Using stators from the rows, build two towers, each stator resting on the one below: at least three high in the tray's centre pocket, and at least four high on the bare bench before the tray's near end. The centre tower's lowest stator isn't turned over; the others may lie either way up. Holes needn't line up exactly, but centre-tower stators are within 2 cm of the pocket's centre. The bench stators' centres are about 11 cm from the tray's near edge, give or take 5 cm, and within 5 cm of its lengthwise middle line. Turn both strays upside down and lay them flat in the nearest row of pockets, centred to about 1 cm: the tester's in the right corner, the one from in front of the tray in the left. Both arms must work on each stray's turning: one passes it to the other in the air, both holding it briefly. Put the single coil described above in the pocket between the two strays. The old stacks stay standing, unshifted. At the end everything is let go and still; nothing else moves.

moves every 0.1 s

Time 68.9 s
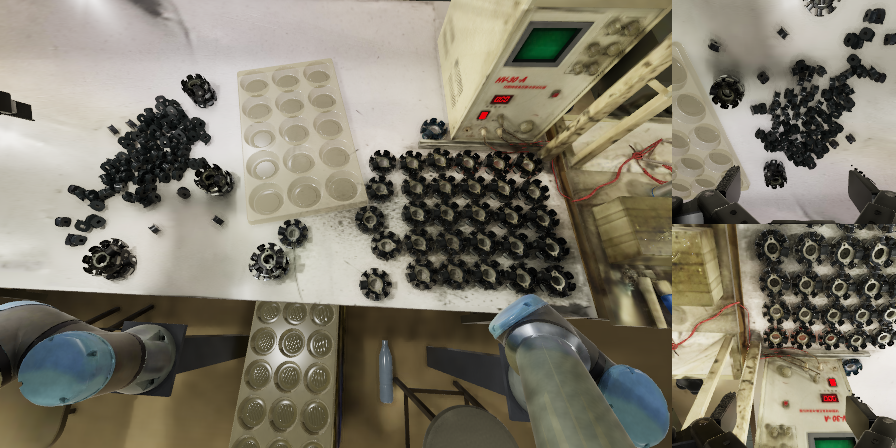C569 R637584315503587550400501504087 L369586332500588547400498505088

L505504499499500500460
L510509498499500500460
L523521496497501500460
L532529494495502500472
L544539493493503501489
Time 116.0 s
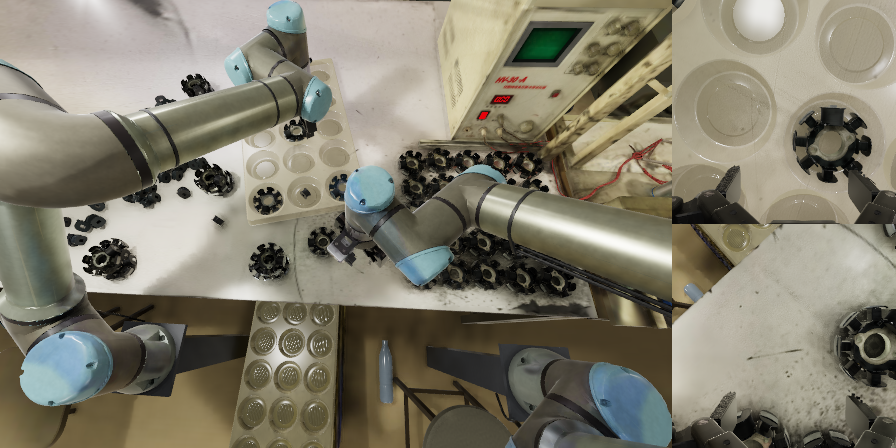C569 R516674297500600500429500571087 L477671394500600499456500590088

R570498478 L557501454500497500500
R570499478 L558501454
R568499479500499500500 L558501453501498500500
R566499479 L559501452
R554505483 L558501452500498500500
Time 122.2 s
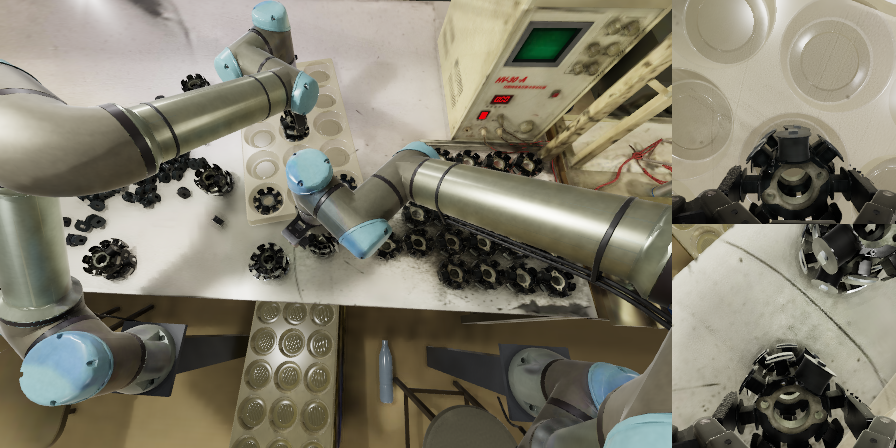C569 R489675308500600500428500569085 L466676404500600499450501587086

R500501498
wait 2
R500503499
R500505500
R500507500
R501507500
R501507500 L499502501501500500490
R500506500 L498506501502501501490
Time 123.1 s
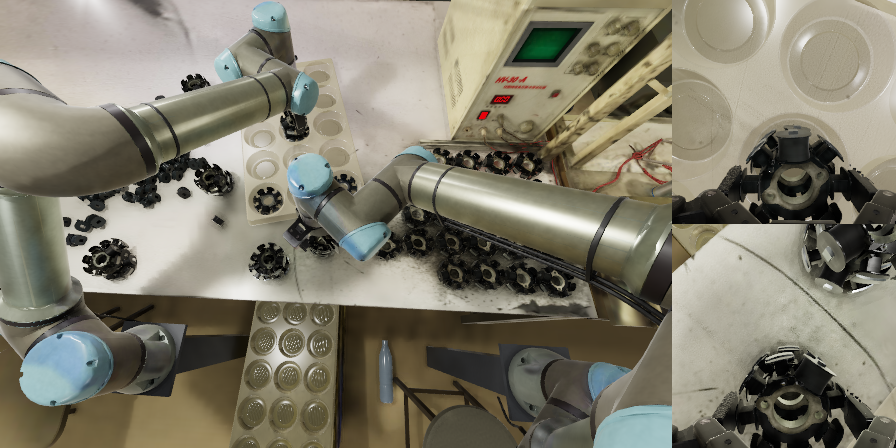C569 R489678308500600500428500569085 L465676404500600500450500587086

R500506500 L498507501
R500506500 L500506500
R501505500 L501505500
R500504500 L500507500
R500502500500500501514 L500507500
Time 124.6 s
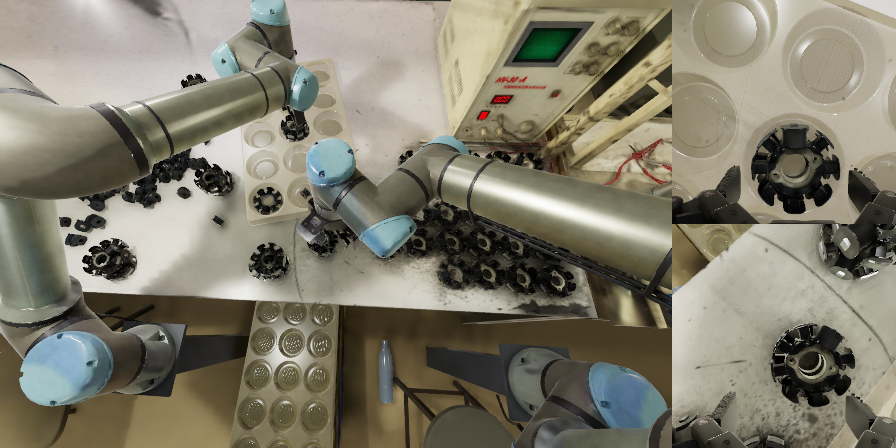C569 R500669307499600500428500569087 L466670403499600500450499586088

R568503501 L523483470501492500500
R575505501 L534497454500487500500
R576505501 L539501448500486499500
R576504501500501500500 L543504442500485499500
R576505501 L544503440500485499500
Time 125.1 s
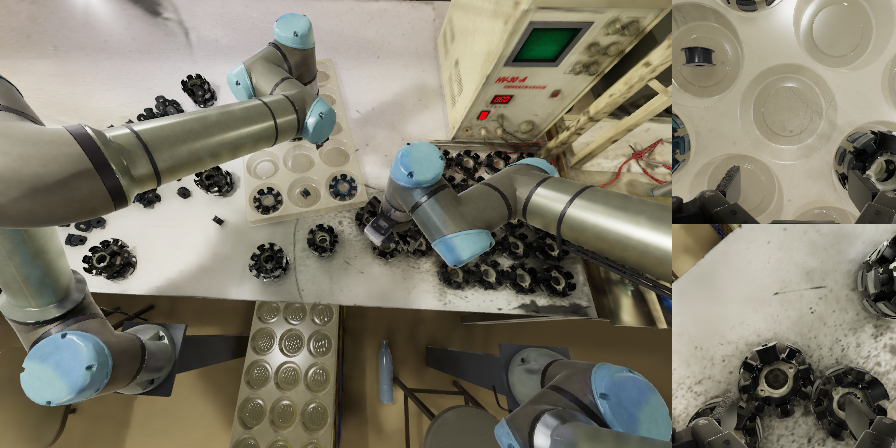C569 R534671307499600500428500569087 L482669381500600500433499574088

R576505501 L544503440500484500500
R577505500 L545503439500484500500
R575505500500501500500 L544504440500484500500
R573505500 L544504440500484500500
R561510501 L544504440500484500500
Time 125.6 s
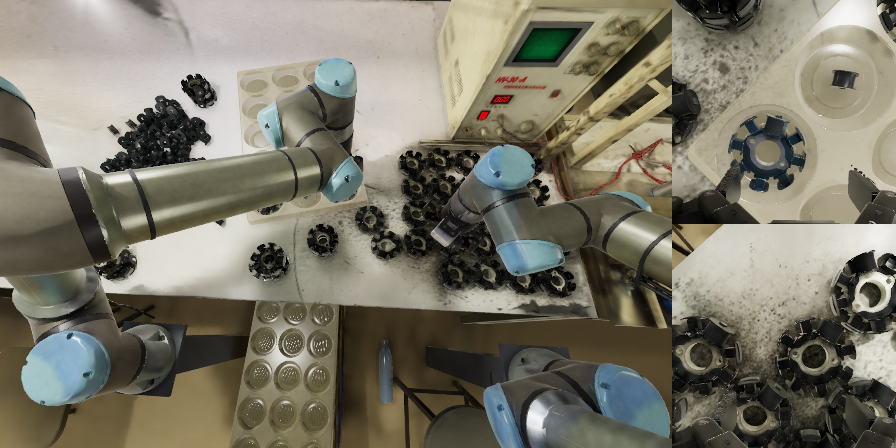C569 R568673306499600499429500570087 L501672353499600500416499555088

R550514501 L544504440500485500500
R527518500 L543503442500485499500
R513518500 L542504443500485499500
R501512500 L534508453500487500500
R501506500 L527514462500490500500
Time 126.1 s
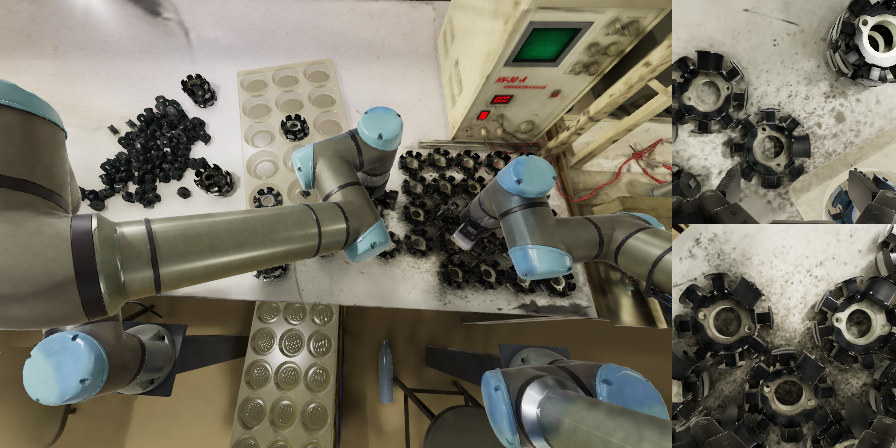C569 R578680306499600500429500570087 L519674328500600500406500534088

L514519480500495500500
L506520490
L500513498
L500506498
hold
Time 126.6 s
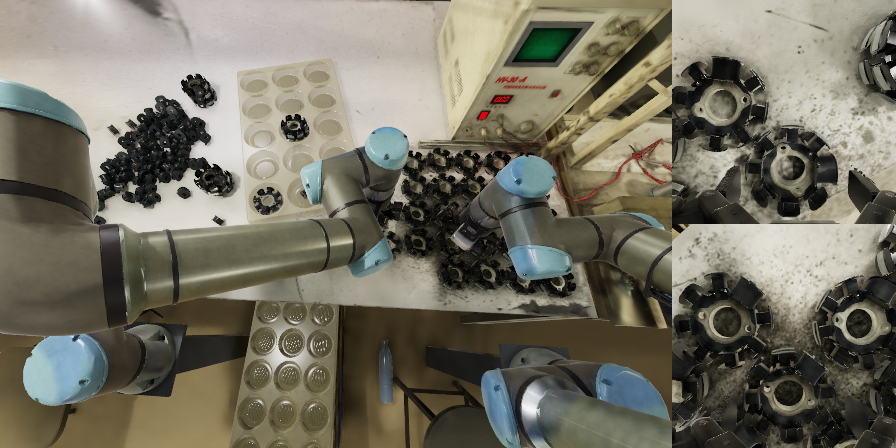C569 R578680306499600499429500570087 L522680324500600500405500532088

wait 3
L500504500
L500507500
L501510501500499500500
L501510501
R500504500501501500500 L501508500
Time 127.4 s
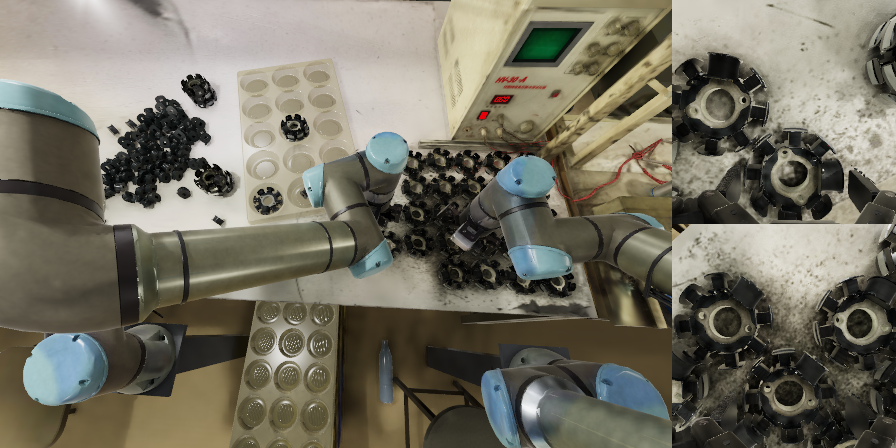C569 R578680306499600500429500570087 L522684324500600500405500531088

R501507500 L500505500
R501510499500501499500 L499504500
R501509499 L500504500
R500507499 L500503500
R500505500 L500503500
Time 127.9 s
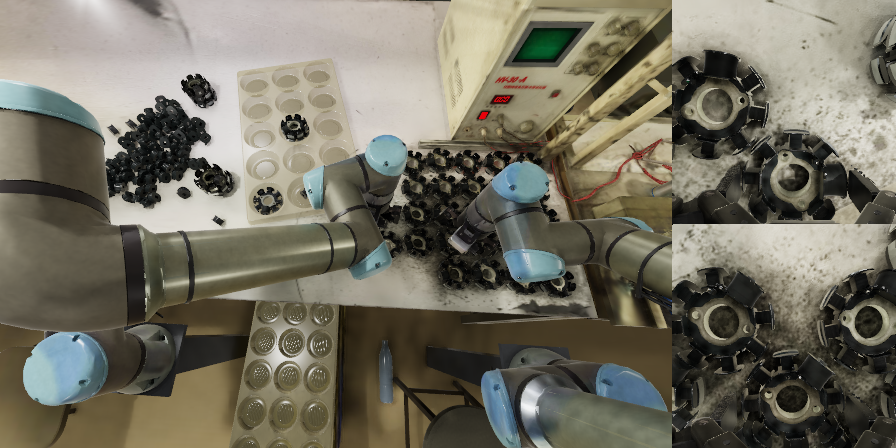C569 R578684306500600500430500571087 L522685324500600500405500531088

R499503500 L500503500
R499503500 L500504501
R500503500 L500504500
R500504500 L500503500
R500504500 L500503500
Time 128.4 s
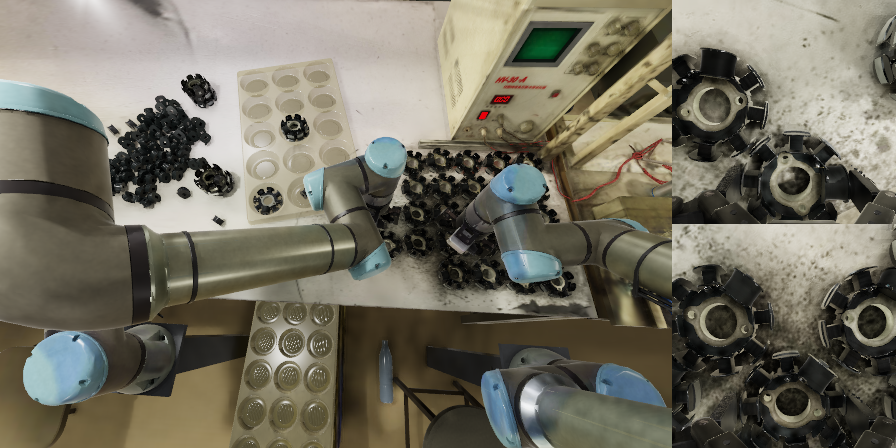C569 R578685306500600500430500571087 L522687324500600500405500531088

R500503500 L500503500
R500503500 L500504500
R500503500 L500504500
R499503500 L500501500500500500460
R499503500 L500497500500500500460
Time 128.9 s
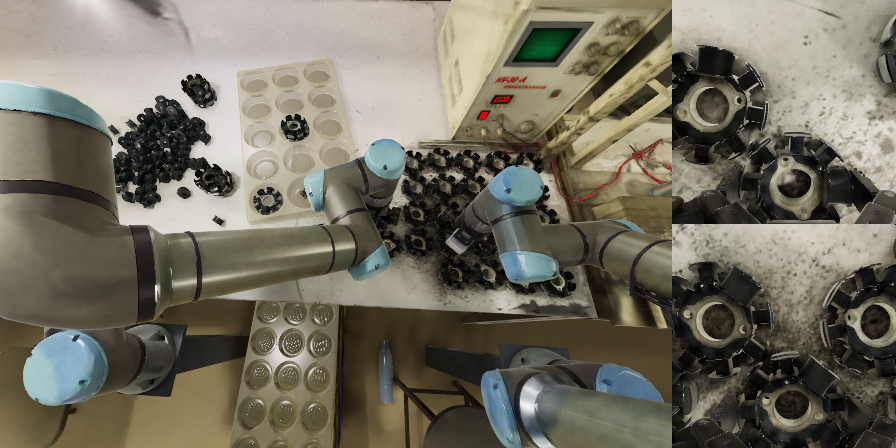C569 R578687306500600500430500571087 L522688324500600500405500531086

R500503500 L500495500500500500460
R500504500 L500493501500500500460
R500500500501501500460 L502487501500500500460
R500497500501501500460 L502481501500500500460
R500495500500500500460 L501466503
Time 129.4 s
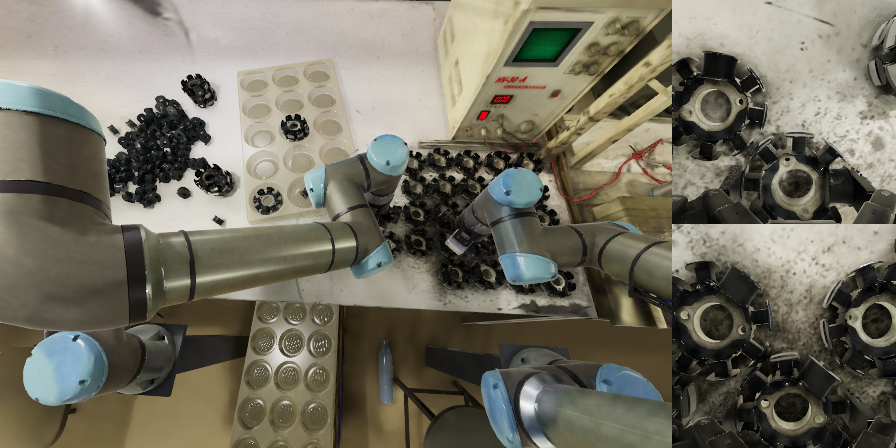C569 R578687306500600500430500572086 L522684324498600500405498531084

R499495500500500500460 L499453504
R499489501500500500460 L488453518
R499483501 L478462531
R496466501 L466477548
R493454501 L462485554
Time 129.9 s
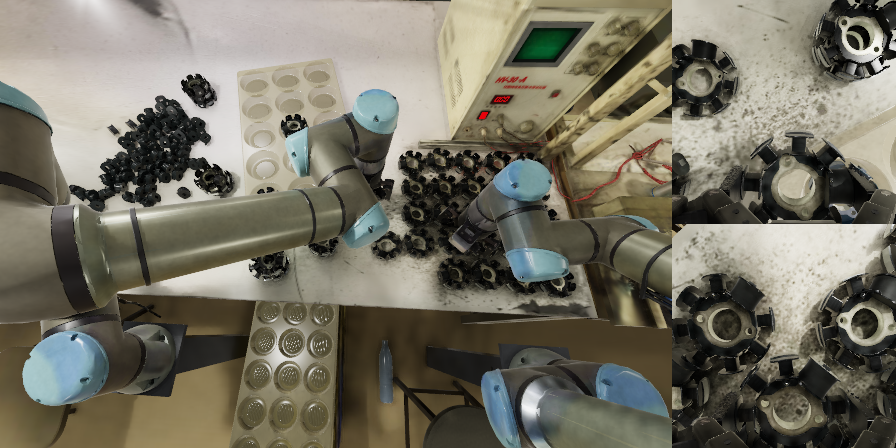C569 R578679306500600499430501572086 L513669336498600500405499531084

R474455502 L457492559
R457468502 L457492559
R437482501 L457492560
R430490501 L456494560
R424494500 L456494560
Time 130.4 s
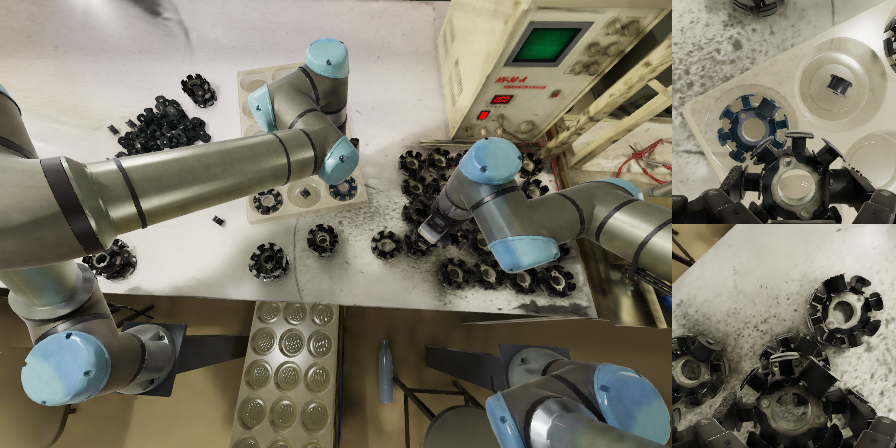C569 R554668307500600500430500572086 L494666364499600500405499531084

R423494500 L456494560
R423494500 L456494560
R423495500 L456494560
R423495500 L456494558
R422494500 L458494557
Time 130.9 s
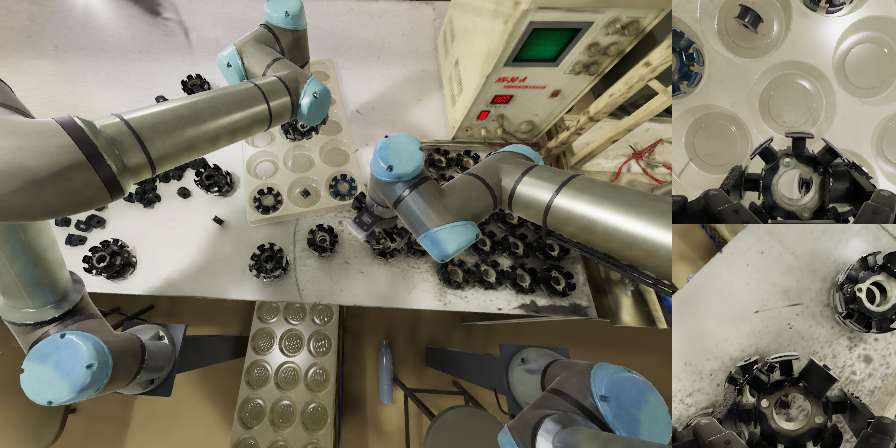C569 R519666307500600500430500572086 L474664391499600500405499531084

R424494500 L465501547
R426494500 L472508538
R439501499 L484514520
R450507500 L493515511
R472514499 L499510503
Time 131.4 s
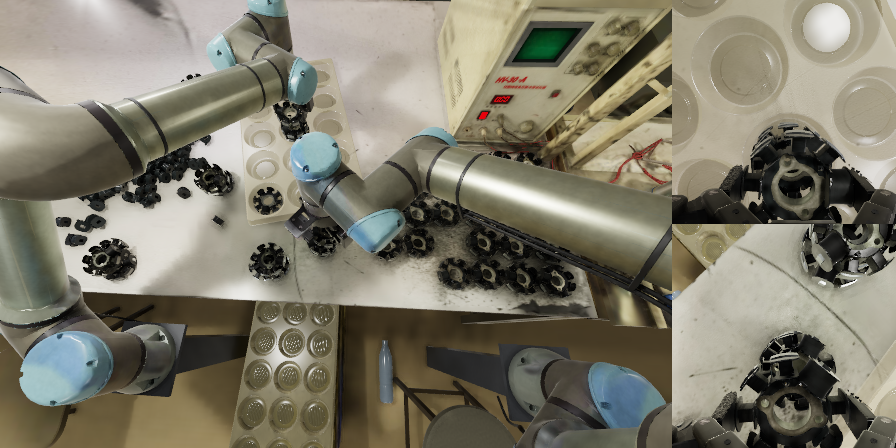C569 R491666308500600500430500572086 L465668403499600500405499531084

R486516500 L499505501
R497511499
R498505499
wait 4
R499503499 L501503501
R499506499500499501490 L502507501501500499490
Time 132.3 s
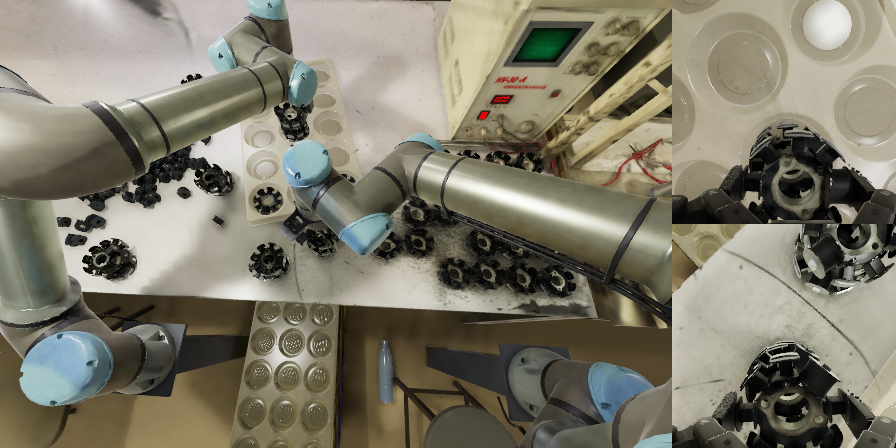C569 R489670308500600500430500571086 L465669404499600500405499531084

R500508499 L502509501
R500507499 L501510499
R501507500 L500508500
R501506501 L500508499
R501505500 L500507499
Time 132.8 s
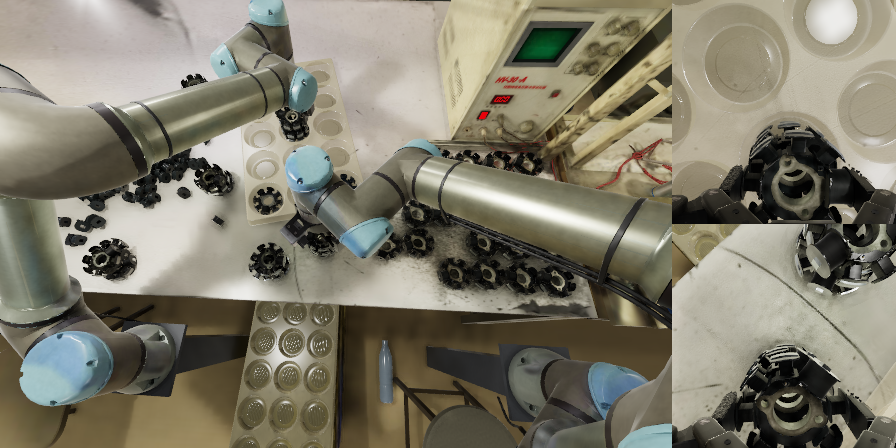C569 R489673308499600500429499571086 L465672404500600501405500531084

R501504500 L500506499
R501502500500500500514 L500504500499500500514
L501503500
L500501500
R500499500
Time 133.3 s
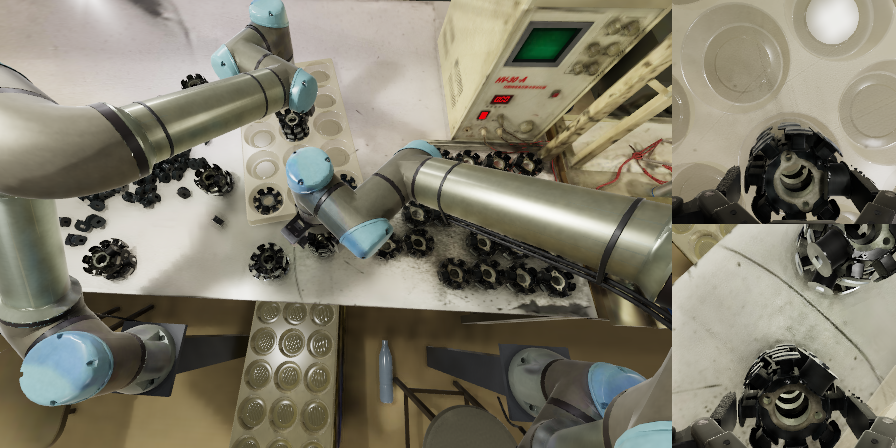C569 R489674308499600500429499571087 L465673404500600500405500531088

R500492500 L500497500
R500485500 L500492500
R504471501 L500481500
R507464500500502500500 L500471500
R523475500500507500500 L498462494
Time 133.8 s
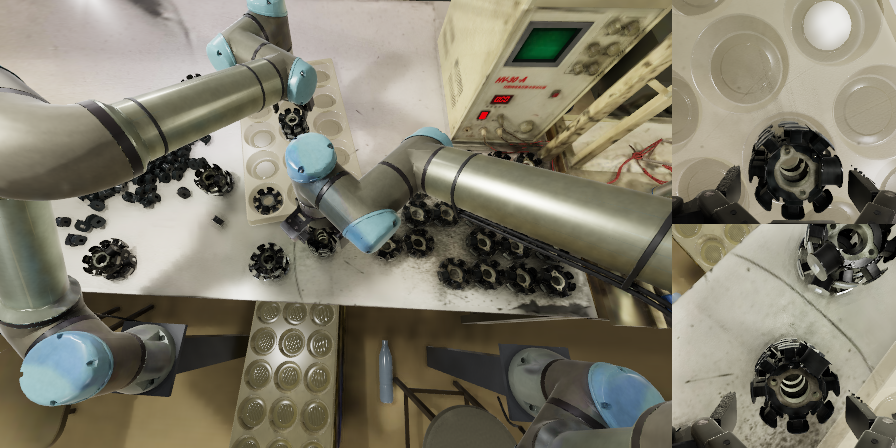C569 R491664308500600500431500572087 L465666403500600500405500531087

R536494498500512500500 L494460487
R556512497500517500500 L489461475
R564516496501520500500 L485465468
R570519496501522500500 L483466463
R570518496500522500500 L482466463
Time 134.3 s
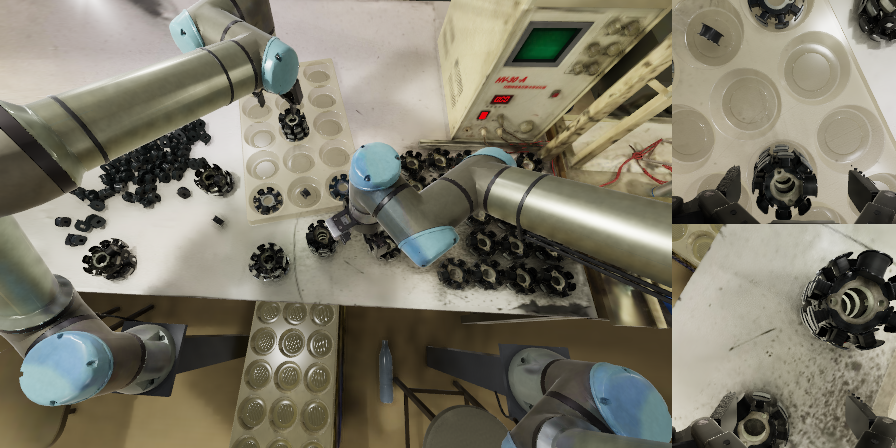C569 R517669305500600500454500589087 L459649391500600500405500531087

R558521497500518500500 L485471467
R546524498500514500500 L487475472
R524523499500507500500 L492484482
R512520500500504500500 L494489487
R501511500 L498496494
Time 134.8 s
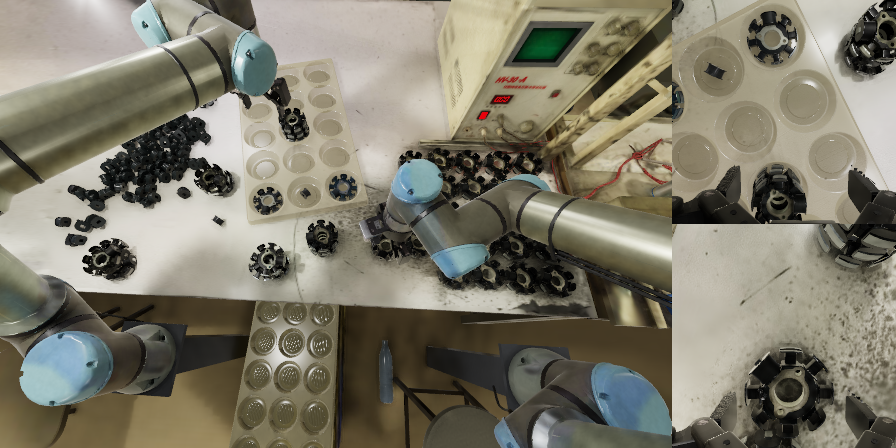C569 R532678304500600500469500595087 L454641382500600500405500531087

R501506500 L499497497
hold
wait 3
R500504500
R500508500
R500511499
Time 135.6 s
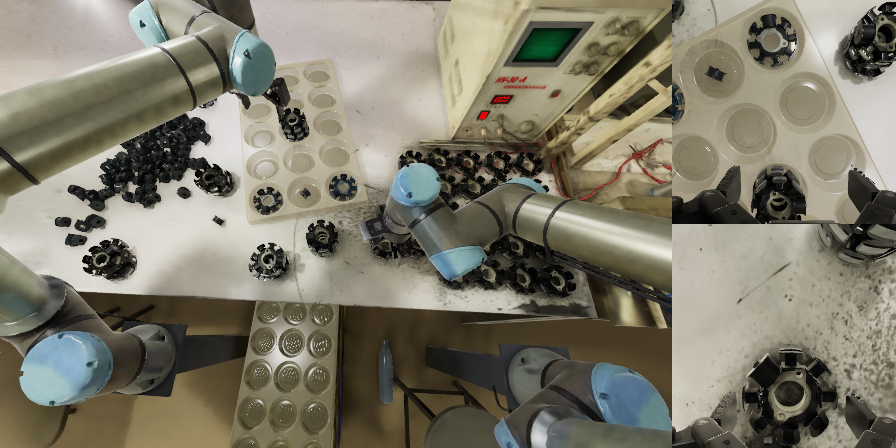C569 R533681304500600500469500595087 L454640381500600500405500531087

R500511499
R500508499
R500506500
R500504500
R500504500
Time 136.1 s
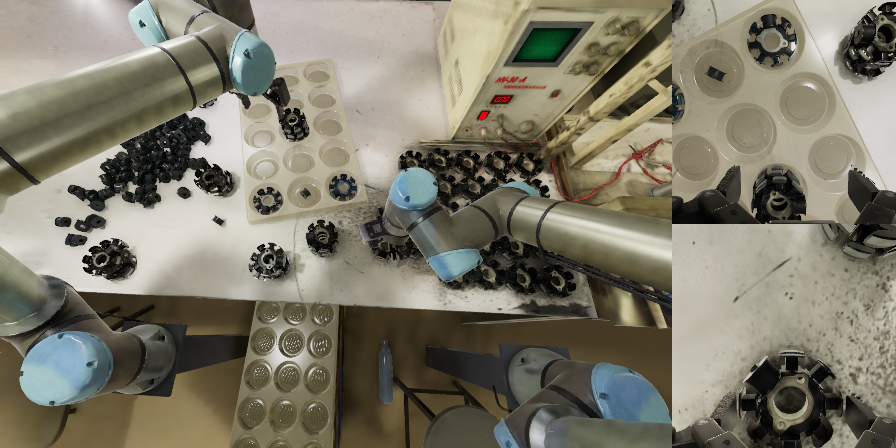C569 R533684304500600500469500595087 L454640381500600500405500531087

R500503499
R500503499
R500503499
R500504500
R500504500
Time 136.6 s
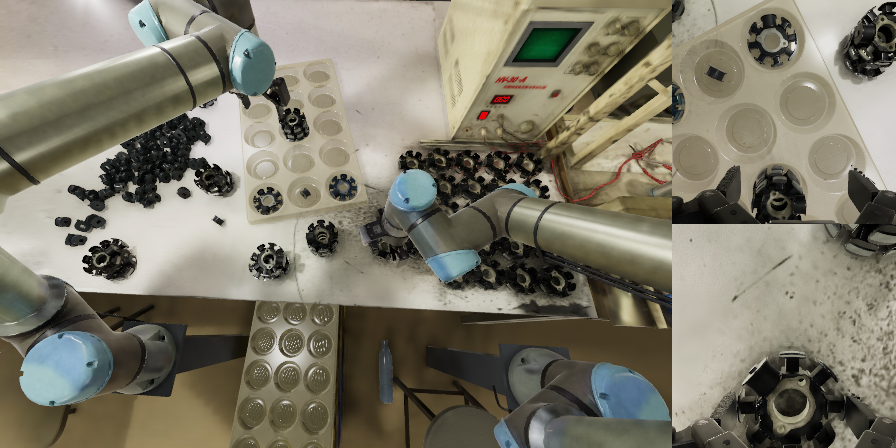C569 R533686304500600500469500595087 L454640381500600500405500531087

R500504499
R500503499
R500504499
R500504500
R500504500
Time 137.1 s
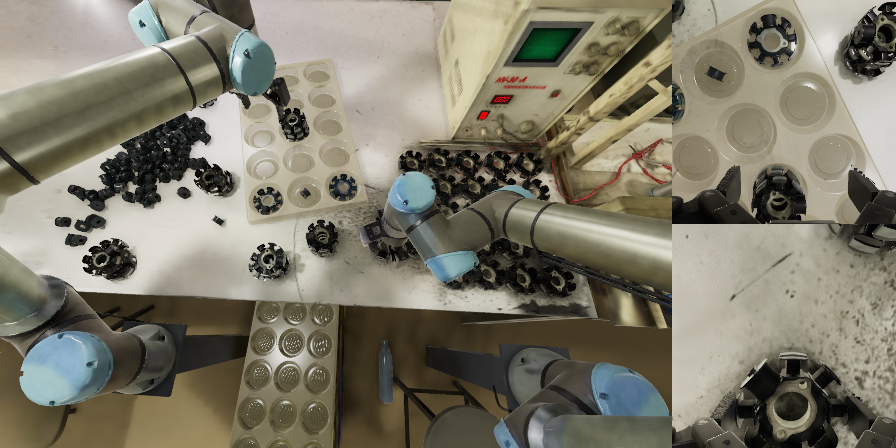C569 R533688304500600500469500595087 L454640381500600500405500531087

R500500500500500500460
R500497499500500500460
R500495499500500500460
R500494499500500500460
R500488500500500500460
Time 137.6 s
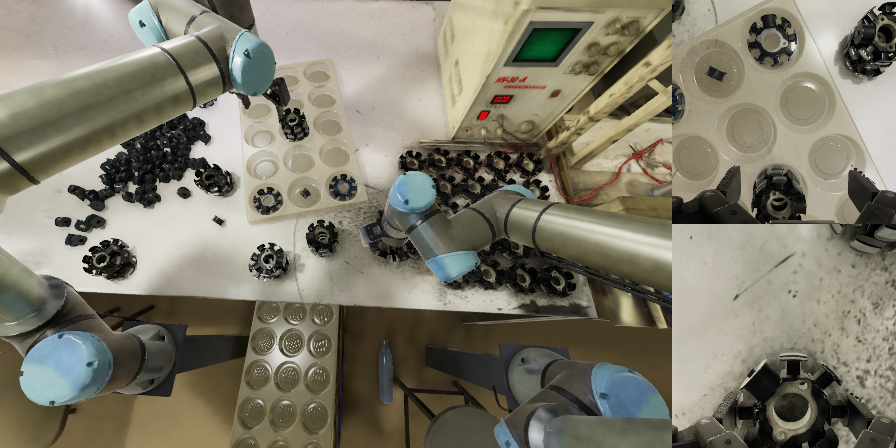C569 R533686304500600500469500595086 L454640381500600500405500531087

R499484501
R499470501
R499459500
R493447501
R487446502
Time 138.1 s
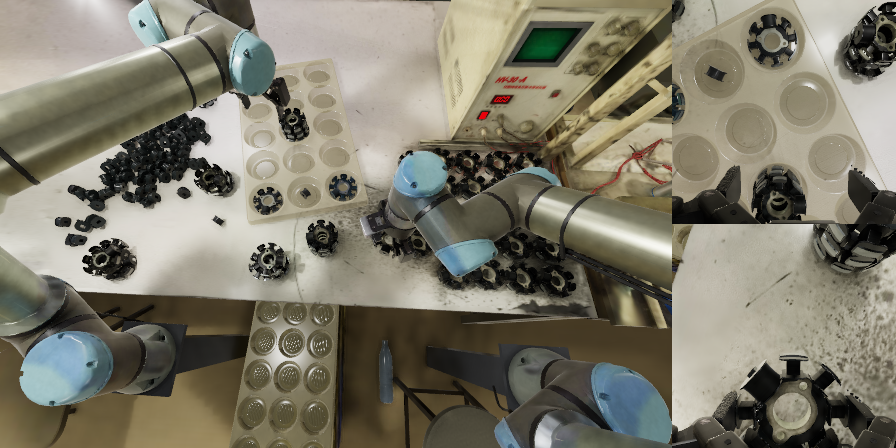C569 R532670304500600500470500595086 L454640381500600500405500531087

R468457503
R455471503
R439484503
R435488503
R433490503
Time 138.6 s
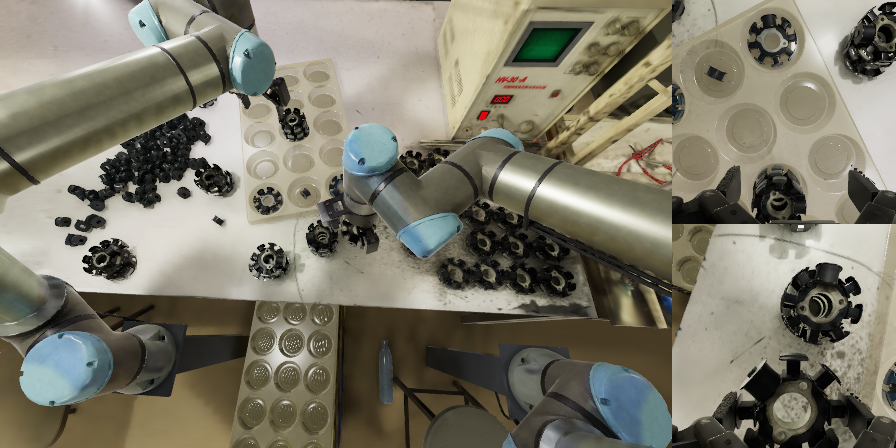C569 R509659306500600500470500595086 L454640381500600500405500531087

R436491502
R448499502
R458507501
R478514500
R488514500
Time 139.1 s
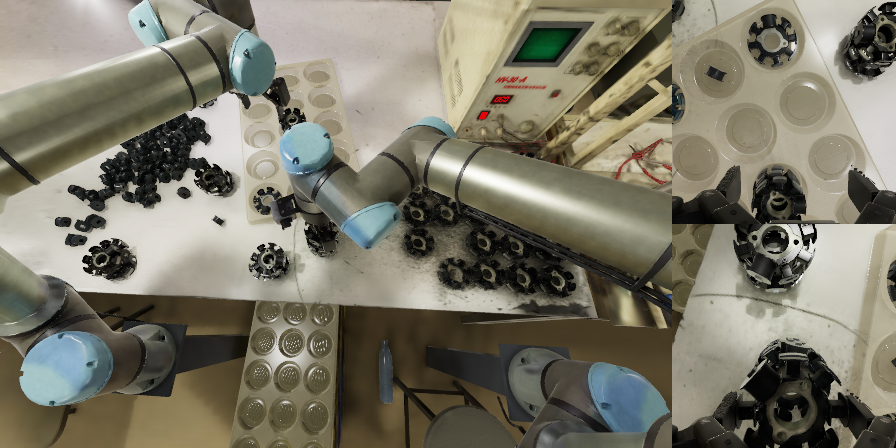C569 R489661308500600500470500595086 L454640381500600500405500531087

R498509500
R499504499
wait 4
R499502500
R499504500
R499507501
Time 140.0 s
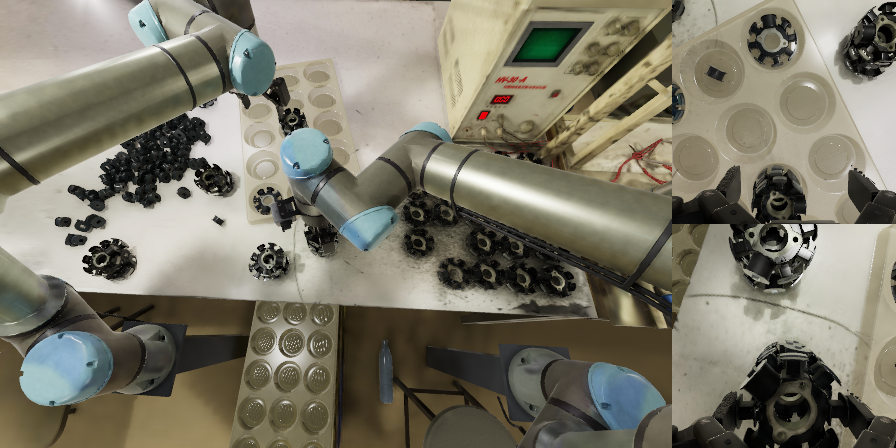C569 R489663308500600500469500595086 L454640381500600500405500531087

R500508500500499501490
R500507500
R500506500
R500505501
R500507501
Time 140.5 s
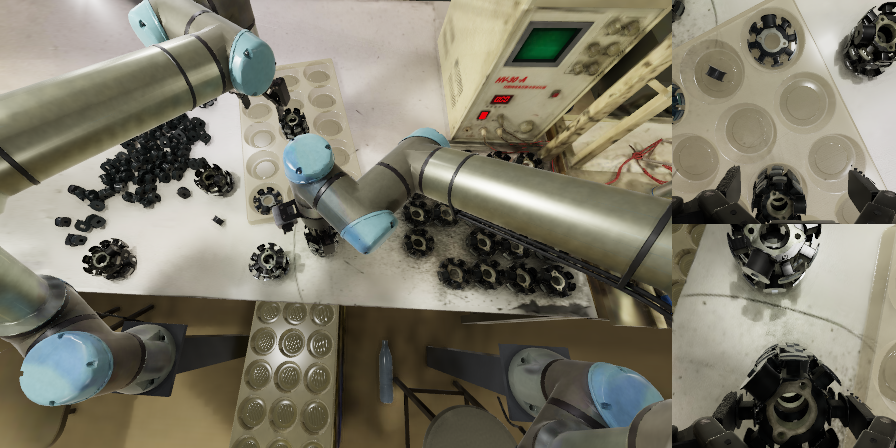C569 R489666308499600500469499595086 L454640381500600500405500531087

R501506500
R501504501
R501502500500500499514
hold
R500499501
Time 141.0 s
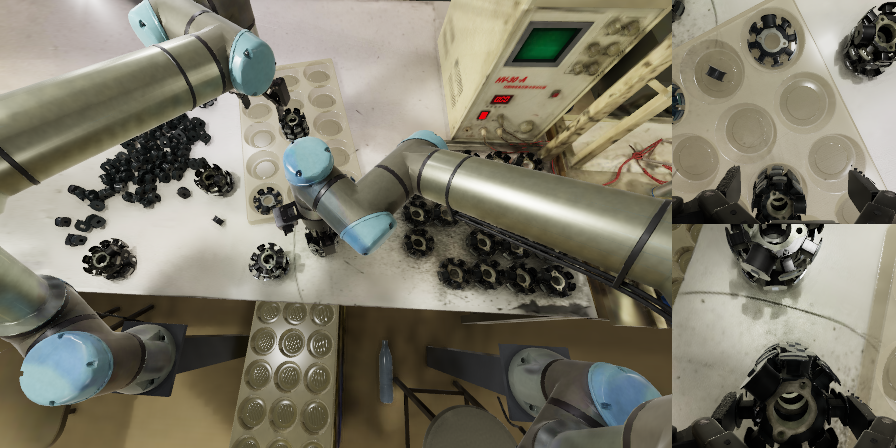C569 R489667308500600500469500595087 L454640381500600500405500531087

hold
R500491501
R500484500
R503467498
R507456496
